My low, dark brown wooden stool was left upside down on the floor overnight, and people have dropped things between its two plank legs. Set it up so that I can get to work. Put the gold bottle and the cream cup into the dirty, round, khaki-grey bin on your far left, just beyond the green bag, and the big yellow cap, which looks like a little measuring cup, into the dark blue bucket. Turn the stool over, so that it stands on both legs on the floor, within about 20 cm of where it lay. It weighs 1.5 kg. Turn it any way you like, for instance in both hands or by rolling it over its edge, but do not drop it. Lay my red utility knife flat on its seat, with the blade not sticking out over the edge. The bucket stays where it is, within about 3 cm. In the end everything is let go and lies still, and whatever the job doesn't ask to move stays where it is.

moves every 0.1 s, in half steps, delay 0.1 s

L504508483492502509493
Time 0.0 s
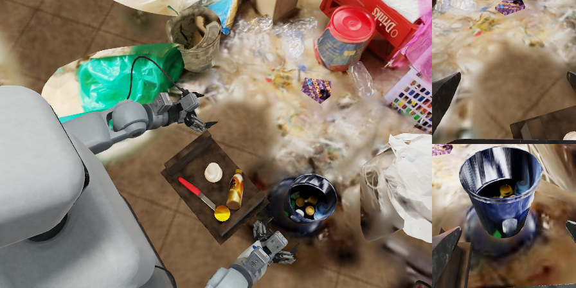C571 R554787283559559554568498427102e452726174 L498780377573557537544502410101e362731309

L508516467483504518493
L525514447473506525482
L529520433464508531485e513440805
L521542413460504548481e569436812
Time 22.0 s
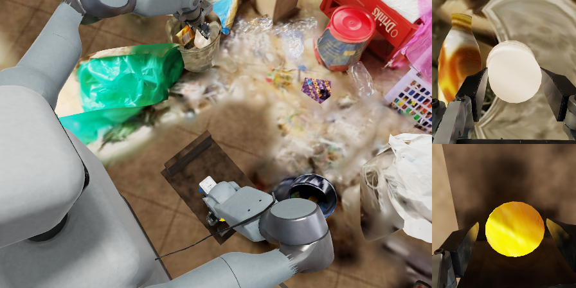C571 R506829299499600502576500565071e542677265 L486806464515597521581500441051e428677396

hold
R500500500498500499463 L500500500500500500516
R500500500498500499463 L500500500500500500516
R498500503500500500473 L500500500500500500513
R499500502500500500481
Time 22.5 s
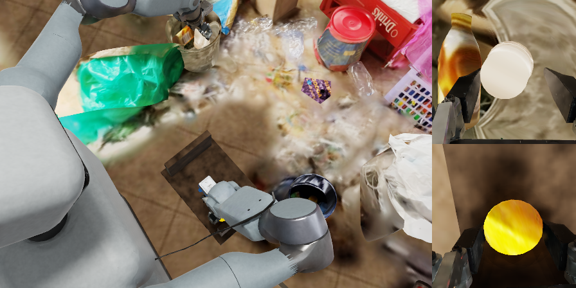C571 R506829299499600501576500565054e542677265 L486806464515597521581500441064e428676396

R499500502500500500481
R499500502500500500481
hold
R494464508502500501490 L500464500
R487426515502500504490 L500430500
R487396523507500505490 L506402502
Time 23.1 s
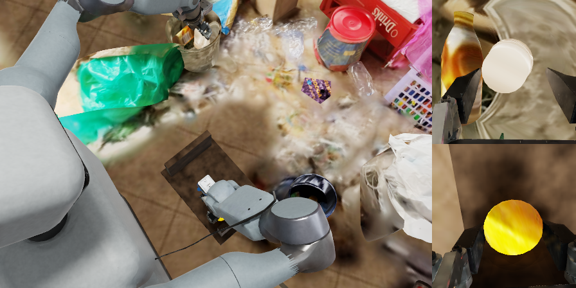C571 R504825300498600502576501565054e543674264 L486803464515597521581501441066e426673397

R484386520507500505490 L506398495
R486382517507502505490 L507416458496504502500
R490380522507504505490 L506436424492506504500
R536400518506522502490 L507470384487510508500
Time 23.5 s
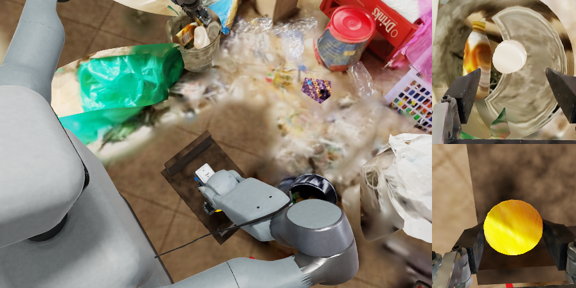C571 R501803304494600506577500564054e547658259 L485785461513597520581501441066e417660400

R576420513506540502490 L505492370486510510500
R618446506506554499490e516440431 L503504361485512511495
R631462507506558499490e508450442 L501504365485512511495e508476498
R645472505505560496490 L501502365487510513494e514478497
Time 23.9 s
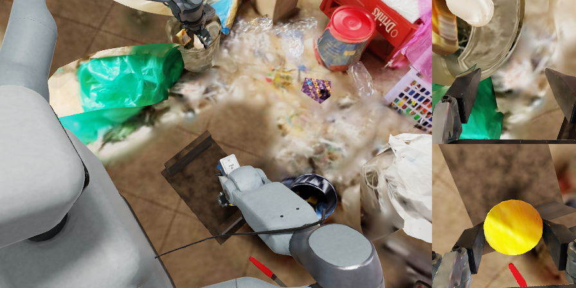C571 R516789306494599511593501537054e551646246 L485783436507599510577501436064e413655400

R648472504504564498490 L499502368488510514500
R642472505504562498490e503478456 L501502367485512511500
R645470508505562496490e499476473 L500502369485512511500
R645472505505560496490 L499502371487510513495
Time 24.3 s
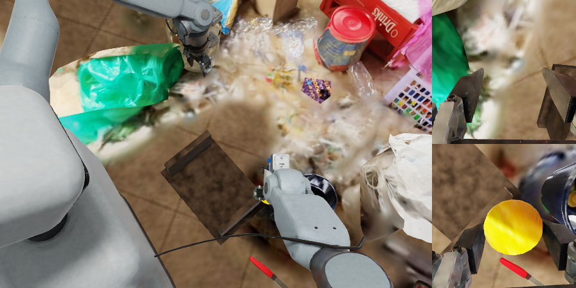C571 R543784307500599515600501493054e552642236 L485784409498600499573501431060e417652399

R643476501504560498490 L499502368487510513495
R619514504501542498490 L497506370488512511495
R594554504501526498490e501534537 L496512371488510511500e532528495
R560582498500512500490e501548552 L494532375490508510500e532548495
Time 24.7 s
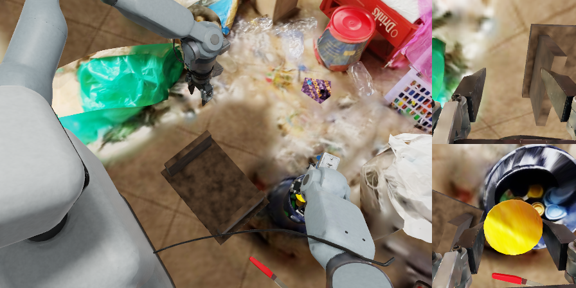C571 R568783308506598516591501459054e553644234 L485785383489599491568501427055e425653398

R554588496 L500550376491506506500
R537578496 L495556397495504504500
R527566499 L497556420
R520548502 L498532457e498550496
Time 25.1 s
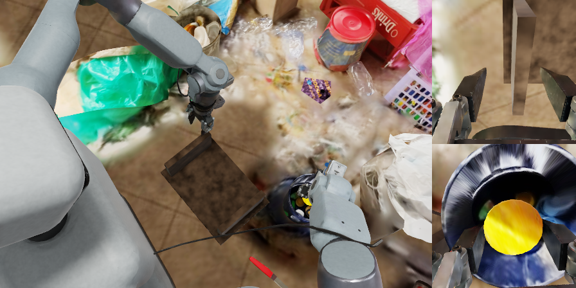C571 R576800309507598516590501456054e552655242 L485795361485598487566501425055e432662397

R516540501e494526530 L499508484e476538503
R510522500498502499514e494510523
R507506497498500499510
R505500496498500499507
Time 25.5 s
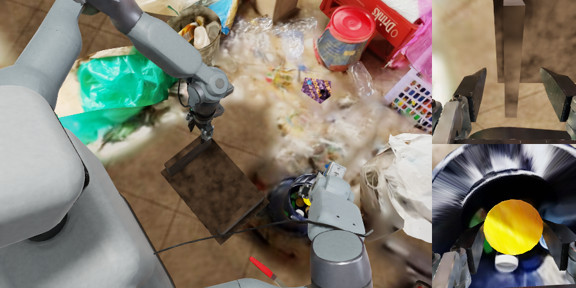C571 R578806309507598516590501456059e551660247 L484798358484598487566500425055e431668396

R502500497
hold
hold
R501464496
R498430492
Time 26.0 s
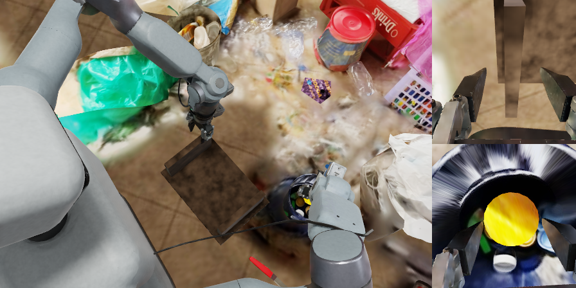C571 R578805309507599515590500456063e551658246 L484798358484598487566500425055e431668396

R486406495500504500500
R463406494498506503500 Le484518501
R413440503490512510500 Le480522501
R382474506485518514500e487466537 L501502496
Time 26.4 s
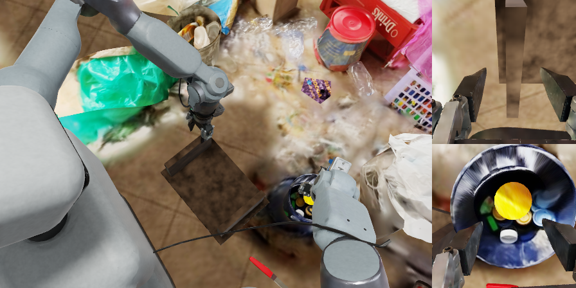C571 R573789307507599512587500451063e552646242 L484798358484598487565501424055e430669396

R358496509481518516492e487484551 L500500500
R368498504481520514492
R372514499480524515492
R374530493479526517500 Le480522501
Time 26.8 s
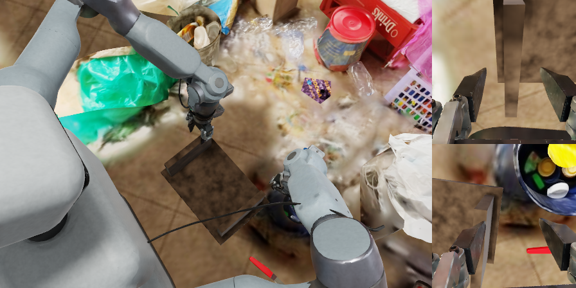C571 R547788308497600499577502436056e550645249 L484798358484598487566500424055e429670397

R405550483480524518500e515616474 Le480524501
R434562479484522516500e520664432
R467542487493516510500
R482512505499506504500
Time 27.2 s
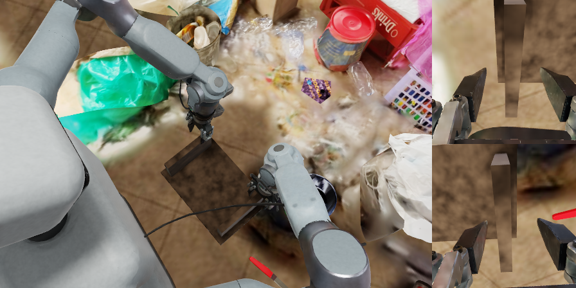C571 R530797303485598486566499425053e551663246 L484798358484598487566500425055e427673397

R503496509
R502498504
R501498503
R501498503
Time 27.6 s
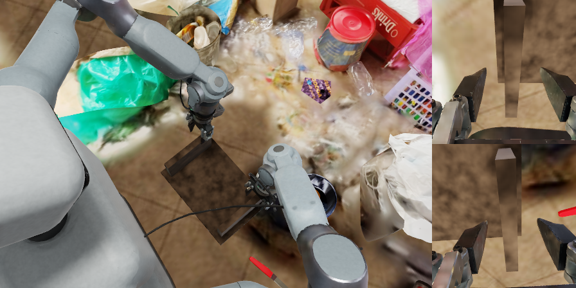C571 R529798304484598486565500424053e551667245 L484798358484598487566500424055e427673397

hold
hold
R502532501 L500532500
R501564503 L502562501
R498586496e483586500 L497584501
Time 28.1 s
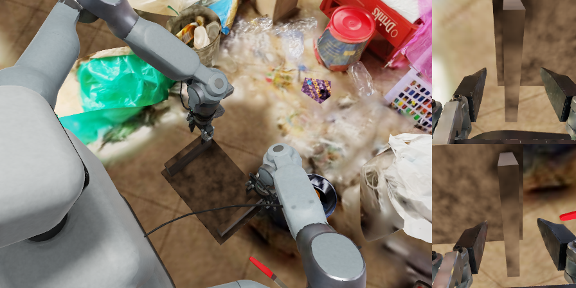C571 R530801305485598487565500424053e550669246 L485801358485598487565500424055e428676396

R501592496e479596495 L498590506e509566480
R498580496 L497578505e502562480
R499564497 L497564501
R503532499499500502460 L504532501498498499460
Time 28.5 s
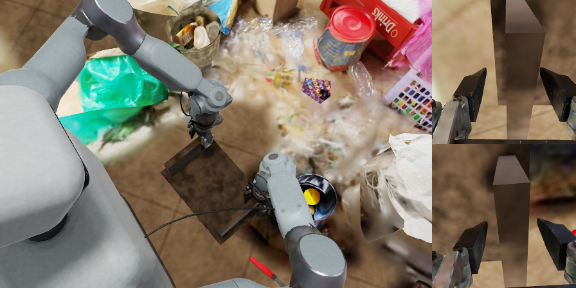C571 R529817305485598487565500424053e547684247 L484817358484598487565501424055e430686392

R501512496499500502460e495518494 L502510501500498500460
R501504498500500500460e498512492 L503500502500500500460
R498504496500500500477 L502500504500500500475
R500504493500500500479 L501500506500500500479
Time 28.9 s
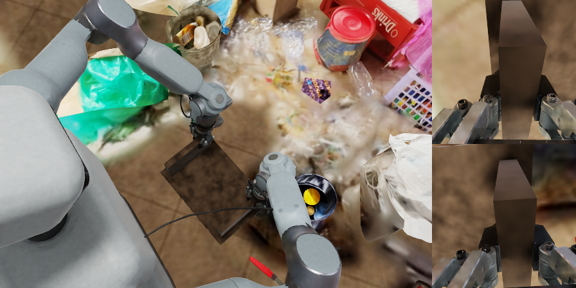C571 R530820306484598487566500424022e546687247 L485820357484598486566500425022e431688391

R500504493499500502479 L499500504500500500479
R499504494499500502479 L499502504502500501479
R499504494 L499502504
R500504493 L499500504
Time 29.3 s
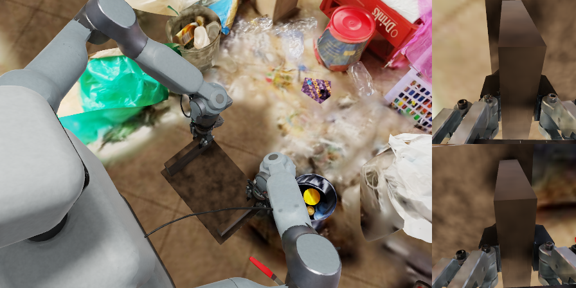C571 R530820306484598487566500425022e546687247 L485820358484598486565500424022e431688391

R499504494 L499500504
R499504494
R499502494
R499502494
R499504494
R499504494
R497482491503502495490 L499480502505500493490
R495460489508502488490 L498458499511502488490
R493442485514502483490 L496442495514502483490
R497436483518502478490e521472420 L498436492518502478490
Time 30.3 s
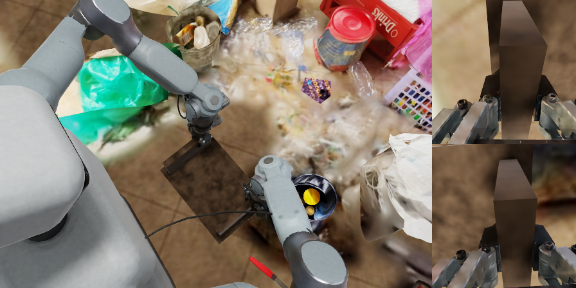C571 R528816305489599492564501423022e548684242 L484815358490599492565501424022e427685393

R492440480520502475490e515484418 L495440487520504475490e435482516
R486446478521502473490 L490446486521504473490e434492511
R485450475523502470490 L490452483522504469490
R487452477524502468490 L491452484524504468490
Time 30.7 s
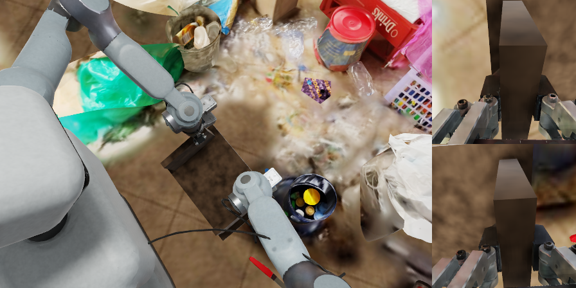C571 R528805303509599508563501422022e551680228 L485804357510599509563501422022e416682396

R487456477525504467490 L492456487525504467490
R485462475525504464490 L492460487525506467490
R489468478525504464490e488536479 L494468488524504465490
R490474479524504465490e485548487 L495474489524504465490e474534489
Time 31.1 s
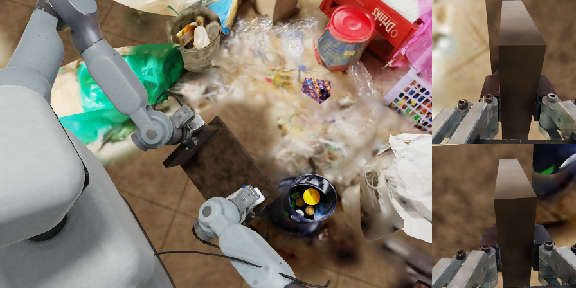C571 R527796301535589528561501421022e550682222 L486795357536589528560501420022e409683396

R494486481523506467490 L500484493524504465490e480544484
R497492486523506467490 L501492498523504467490
R504500491522506469490 L506498502522504469490
R509504494520504470490e458582473 L509502504520504470490
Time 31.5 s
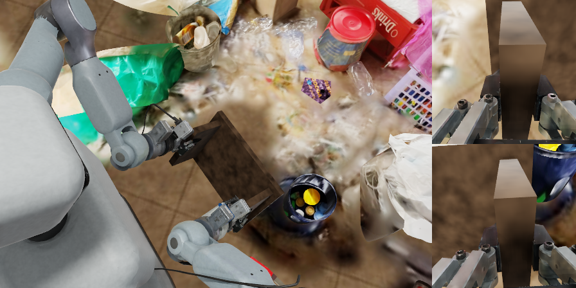C571 R526792300557571542558501419022e546693222 L487791356558570541558500418022e406692393

R512512496516504472490e450588453 L513512506518502474490e476556471
R512520494514506476490 L515518506516504477490e465560466
R514522500512506479490 L513522509512502482490
R516522501511504484490e448558459 L514522512511500484490
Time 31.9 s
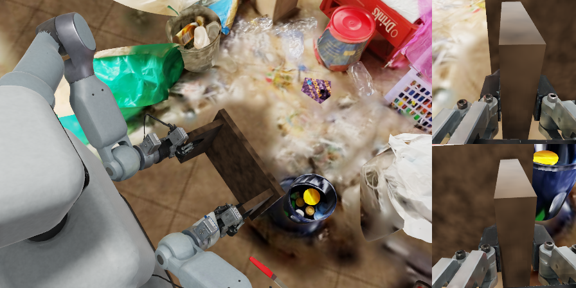C571 R527794300569553548557501418022e537707217 L489793357571553548556500417022e403702388

R514516500505504489507 L510514507505500489507e470532477
R511510498 L507508505e456520482
R497508493499502502500e476518461 L491506499499498502500
R484516481495502507500e468520444 L479514485495500507500
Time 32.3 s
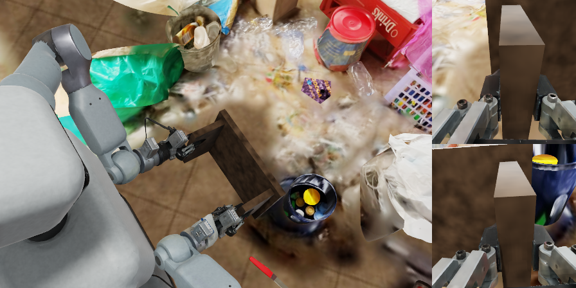C571 R528797301573547550556500417022e531715213 L490796358574547549556500417022e399707384

R465528466492502512500 L460528473492500512500e459508486
R457534461491502513500 L451536466490500515500e449510482
R452540460488500514500e461520451 L446542463489500516500
R452544460488500514500e452522443 L446544463489500516500
